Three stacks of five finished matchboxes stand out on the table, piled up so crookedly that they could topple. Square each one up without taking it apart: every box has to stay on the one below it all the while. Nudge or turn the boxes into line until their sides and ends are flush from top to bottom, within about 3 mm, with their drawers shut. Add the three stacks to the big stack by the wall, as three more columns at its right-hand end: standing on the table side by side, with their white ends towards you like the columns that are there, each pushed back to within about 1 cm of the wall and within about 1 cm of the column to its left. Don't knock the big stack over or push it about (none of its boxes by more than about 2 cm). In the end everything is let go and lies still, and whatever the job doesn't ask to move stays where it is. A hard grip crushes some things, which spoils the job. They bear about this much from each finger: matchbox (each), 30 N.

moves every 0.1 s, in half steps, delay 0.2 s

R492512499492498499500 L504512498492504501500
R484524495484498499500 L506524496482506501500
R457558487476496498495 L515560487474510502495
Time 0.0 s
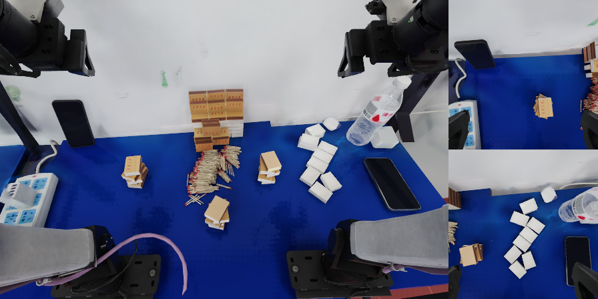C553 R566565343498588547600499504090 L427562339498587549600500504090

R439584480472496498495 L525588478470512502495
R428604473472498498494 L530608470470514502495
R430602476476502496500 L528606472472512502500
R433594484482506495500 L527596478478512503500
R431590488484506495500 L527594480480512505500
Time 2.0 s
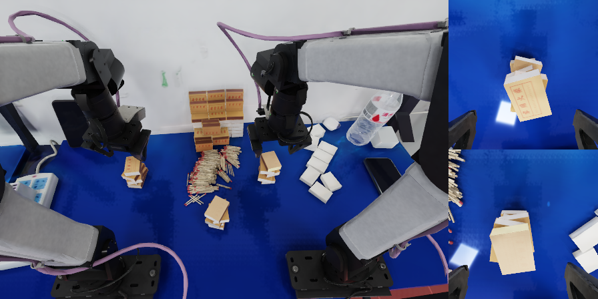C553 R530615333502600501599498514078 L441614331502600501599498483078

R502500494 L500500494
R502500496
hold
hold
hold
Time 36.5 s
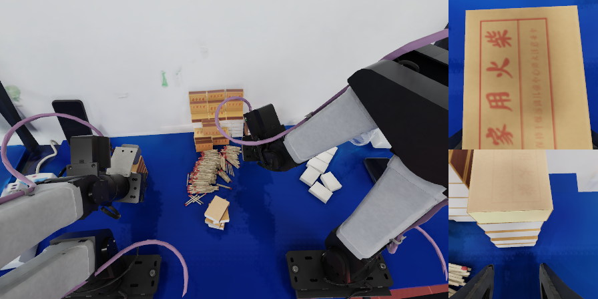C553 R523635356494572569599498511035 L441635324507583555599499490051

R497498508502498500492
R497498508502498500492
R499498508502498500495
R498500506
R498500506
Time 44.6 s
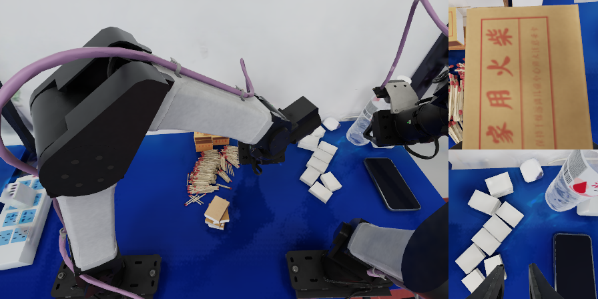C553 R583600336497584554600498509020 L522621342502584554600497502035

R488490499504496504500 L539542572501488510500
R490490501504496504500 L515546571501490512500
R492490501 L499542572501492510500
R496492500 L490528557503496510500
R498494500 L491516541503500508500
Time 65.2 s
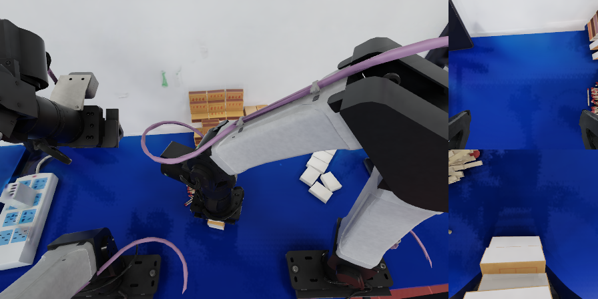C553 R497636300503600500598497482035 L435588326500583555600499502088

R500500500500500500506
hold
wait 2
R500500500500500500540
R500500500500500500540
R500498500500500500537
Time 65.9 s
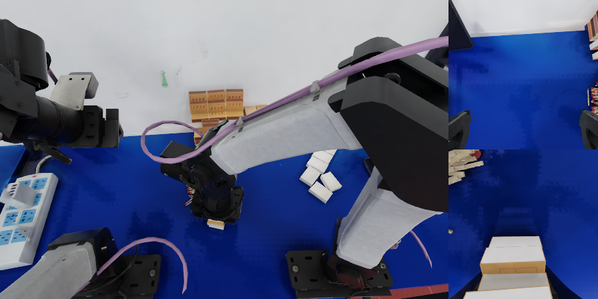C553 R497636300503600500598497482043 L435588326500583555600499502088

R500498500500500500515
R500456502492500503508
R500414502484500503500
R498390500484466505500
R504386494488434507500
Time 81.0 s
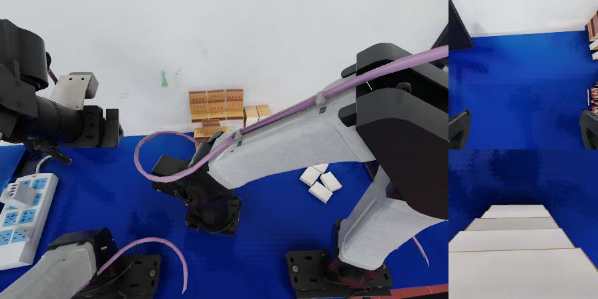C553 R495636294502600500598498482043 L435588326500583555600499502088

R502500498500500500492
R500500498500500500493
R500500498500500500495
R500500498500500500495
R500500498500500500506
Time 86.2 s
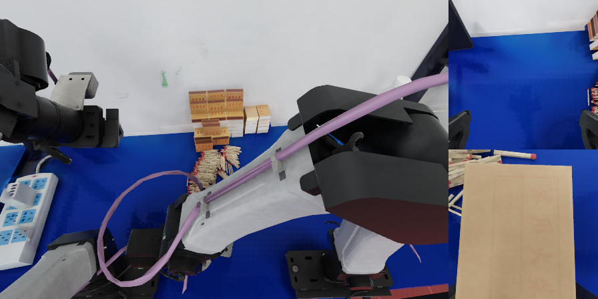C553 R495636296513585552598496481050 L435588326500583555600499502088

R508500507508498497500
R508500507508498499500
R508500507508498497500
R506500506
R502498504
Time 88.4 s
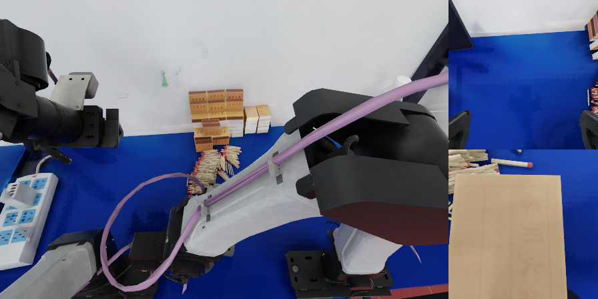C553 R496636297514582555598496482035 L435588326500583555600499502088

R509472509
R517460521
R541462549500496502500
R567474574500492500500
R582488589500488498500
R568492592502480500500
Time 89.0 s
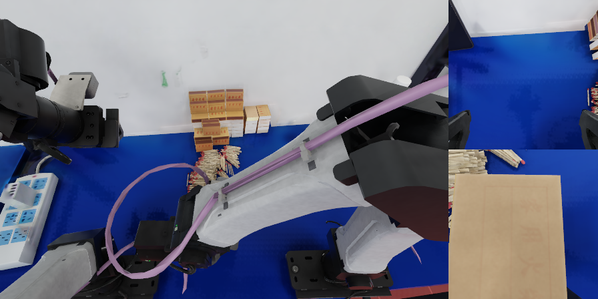C553 R500632301513583555598497481035 L435588326500583555600499502088

R552492591502474502500
R546490593502470504500
R542490596504468504500
R540490598504466504500
R535490604506464506500
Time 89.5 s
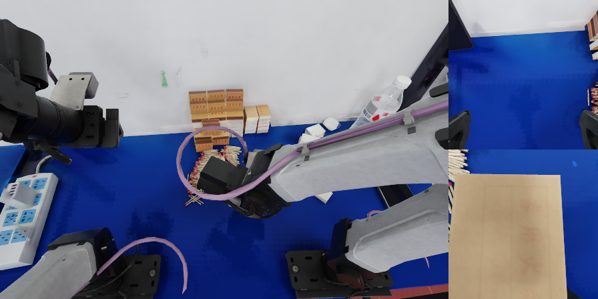C553 R520632318514584553599494484035 L435588326500583555600499502088

R531490608506464506500
R527488614508462507500
R523486617510460507500
R526488619510460507500
R524482627512462507500
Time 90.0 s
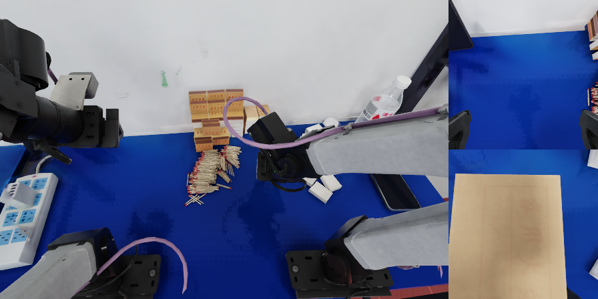C553 R535634335509586550600494493035 L435588326500583555600499502088

R516474623517466509500
R511474612516470507500
R501474584516476505500
R496474568516482505500
R491476553516486505500
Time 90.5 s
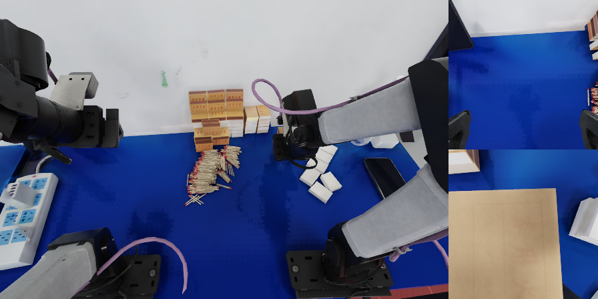C553 R544636351501587549600496505035 L435588326500583555600499502088

R491476545516490505500
R491474541516494505500
R490474539514496505500
R492474539514496505500
R492474539514498505500
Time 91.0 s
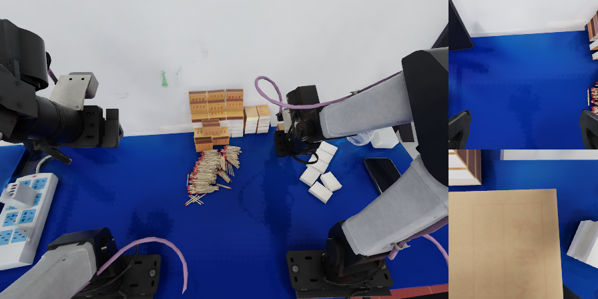C553 R545636354498587549599496511035 L435588326500583555600499502088

R494478534514498505500
R496486524510498503500
R497494512
R498498506
hold
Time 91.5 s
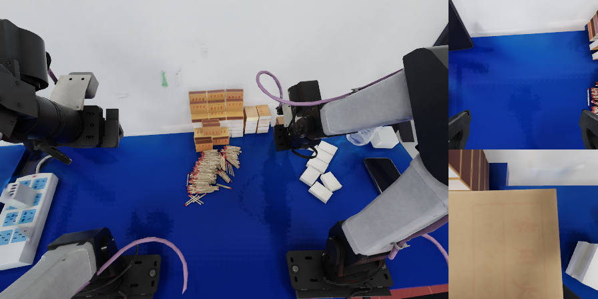C553 R544633358496584554599497512035 L435588326500583555600499502088

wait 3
R500500502
R501502508
R499504520500502498500
R500506532
R498504538
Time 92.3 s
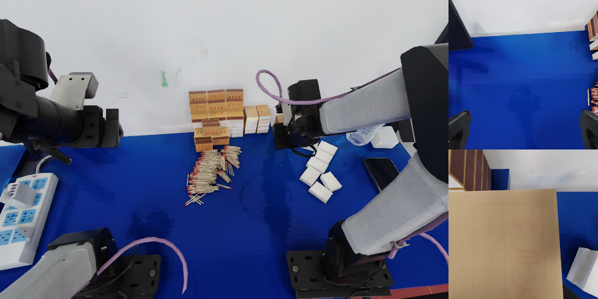C553 R543633360495584555599498512035 L435588326500583555600499502088

R499504542504502500500
R496504534
R494508526
R493506516
R493504510
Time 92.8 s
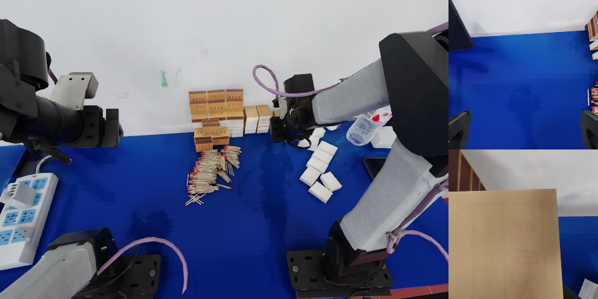C553 R542634367495583555599498512035 L435588326500583555600499502088

R496502504
hold
hold
hold
hold
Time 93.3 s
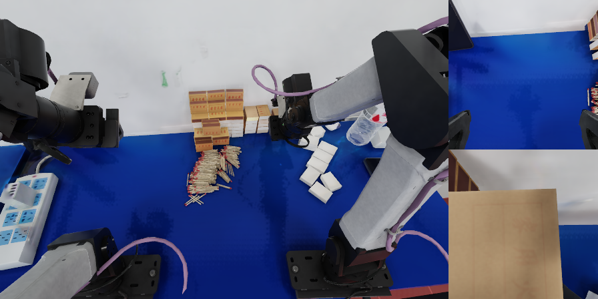C553 R542635369495583556599498512035 L435588326500583555600499502088

R498502498
R494502498
R494502498
R494502498
R498504500
R498508500
R498510498
R498510498
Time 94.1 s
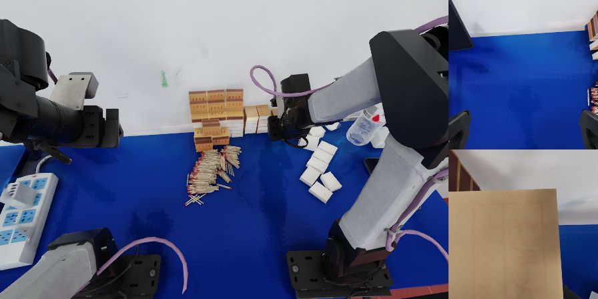C553 R541635369496583556599498511035 L435588326500583555600499502088

R500508496
R500508494
R499508492498500498518
R499508492496500498518
R499508492496500498511
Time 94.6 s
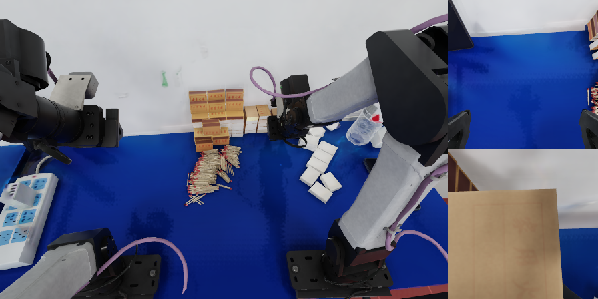C553 R541636370496582557599497511038 L435588326500583555600499502088

R501508490
R502500474
R505492456496498500500
R506486437
R506472435498498502500
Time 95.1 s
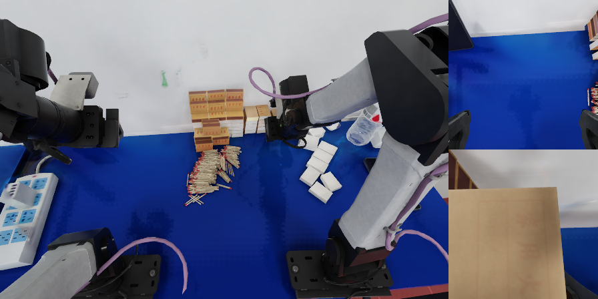C553 R541636370496582557599497511052 L435588326500583555600499502088

R501474460
R498486476
R499498484496498502495
R499502484496498502495
R497506490496498502492
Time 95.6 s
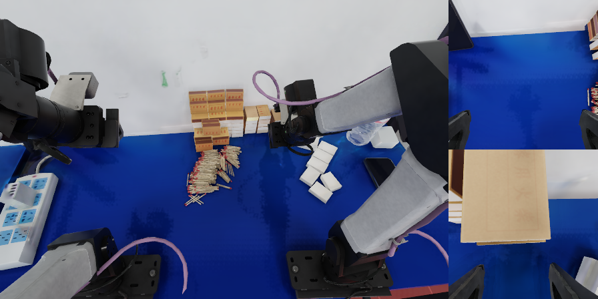C553 R542634362496583556599497511051 L435588326500583555600499502088

R498508496496498502492
R496512504498500502492
R497516508498500502492
R497512508498500502492
R497502510502498502492
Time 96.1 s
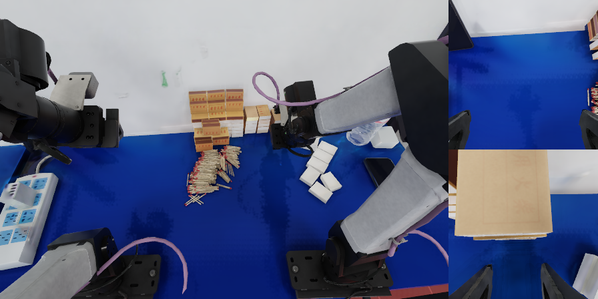C553 R542635361496584554599497511037 L435588326500583555600499502088

R495494512504498502492
R495492512504498502492
R495494512502498502493
R495494510
R495494510
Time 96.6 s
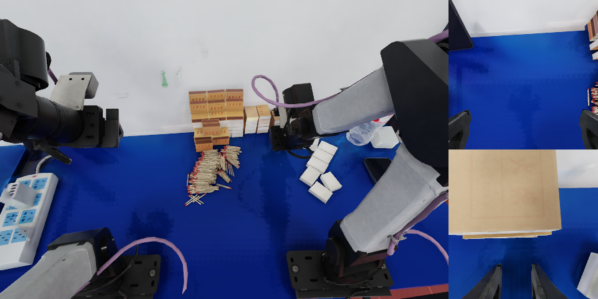C553 R543637361497585553599497511022 L435588326500583555600499502088

R497496508
R498498504
hold
hold
hold
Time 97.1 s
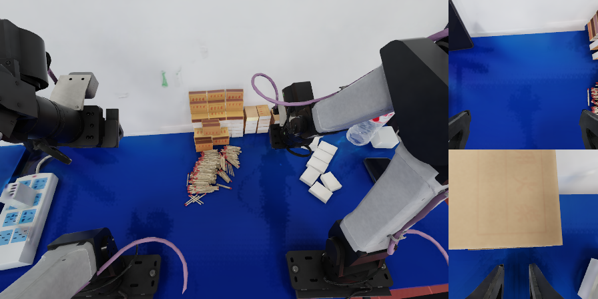C553 R542636362496584554599497511020 L435588326500583555600499502088

R500500502
R500500504
R501502508
R501504510
R499506512
R499504514
R499502516
R501500518
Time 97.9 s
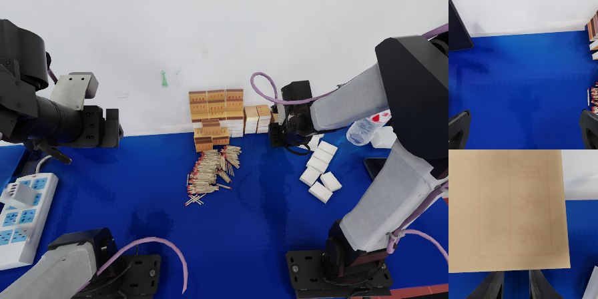C553 R542637364496584554599498511020 L435588326500583555600499502088

R501500516
R501502516
R499502514
R501502514
R501502514
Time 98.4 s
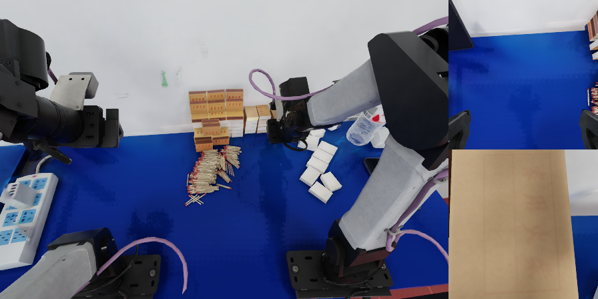C553 R541637367495584555599498512020 L435588326500583555600499502088

R501504514
R501506512
R503506510
R504506504
R504504502
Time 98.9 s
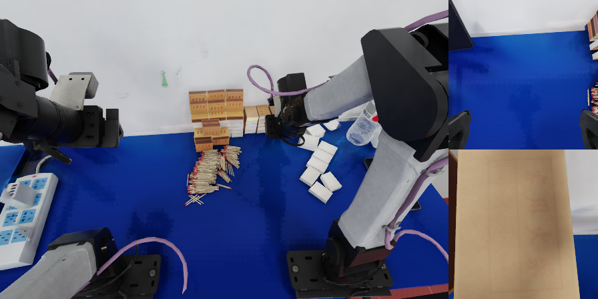C553 R540636371495583555599498512020 L435588326500583555600499502088

R504502502
R504500502
R504500502
R504500502
R504500502
R504500502
hold
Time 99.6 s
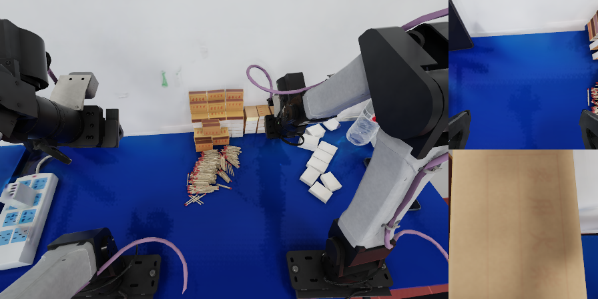C553 R540637371495584554599498512020 L435588326500583555600499502088

hold
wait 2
R502500494
R503498486
R504490470502502500514
R505480454502502500514
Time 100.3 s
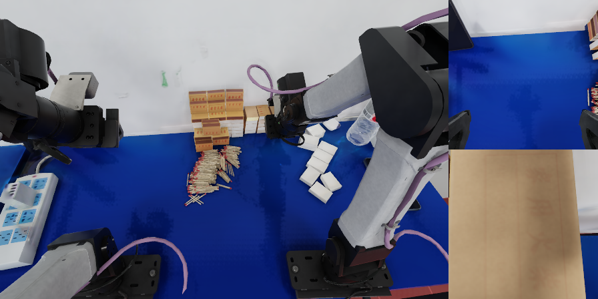C553 R540637371495584554599498513020 L435588326500583555600499502088

R501446448502502500535
R493414456502502500528
R474422436500502500540
R454446407494502498529
R456482405490502499516
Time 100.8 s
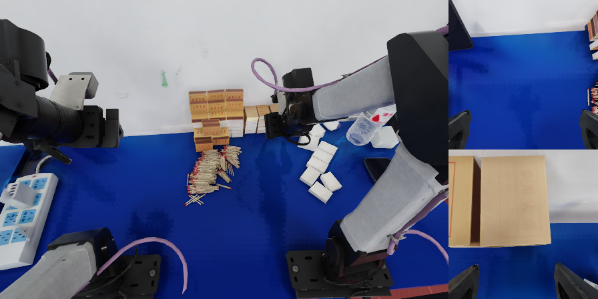C553 R540628367494582557599498512067 L435588326500583555600499502088

R474512409488506497500
R502526438488510495500
R509522457490510495500
R508510473494506496500
R507508478496504498500
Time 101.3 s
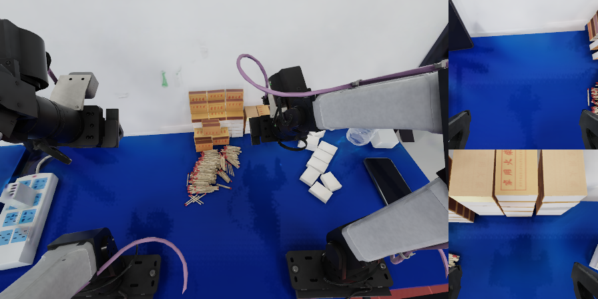C553 R532623356493583556599499514089 L435588326500583555600499502088

R505506478
R505506478
R505506480
R503504486
R502502494
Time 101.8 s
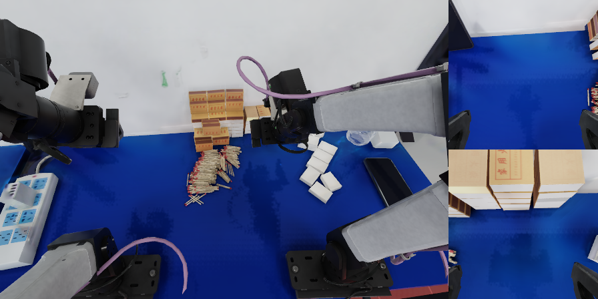C553 R533623354495583555599498512089 L435588326500583555600499502088

hold
hold
hold
hold
hold
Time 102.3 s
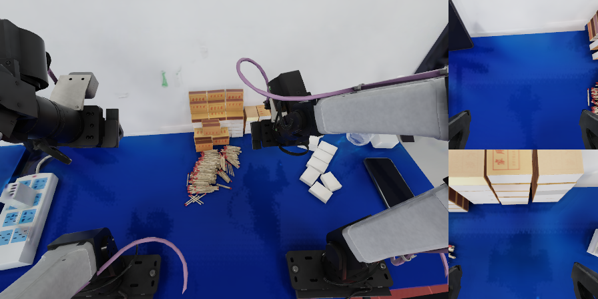C553 R533624353496584554599498512089 L435588326500583555600499502088

hold
hold
hold
hold
hold
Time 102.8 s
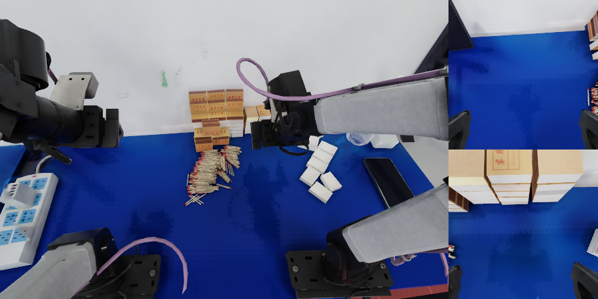C553 R533624353496584554599498512089 L435588326500583555600499502088

hold
hold
hold
hold
hold
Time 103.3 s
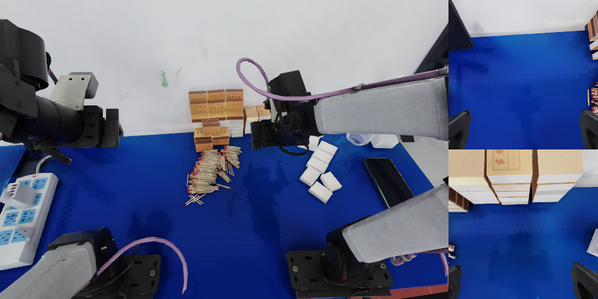C553 R533624353495584554599498512089 L435588326500583555600499502088

done
